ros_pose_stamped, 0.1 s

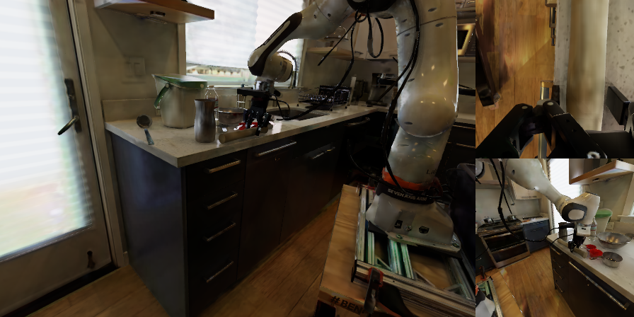R 558 -179 18, 6 26 -96, 97 -22 0, 49. Camera 135 741 267, 44 -83 -35, -87 -49 6
pose: {position: {x: 0.5577, y: -0.1795, z: 0.0183}, orientation: {x: -0.776, y: -0.617, z: -0.103, w: 0.084}}
gripper: {position: 0.0490}

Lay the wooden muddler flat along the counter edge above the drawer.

pose: {position: {x: 0.5587, y: -0.1788, z: 0.0242}, orientation: {x: -0.775, y: -0.617, z: -0.102, w: 0.086}}
gripper: {position: 0.0483}
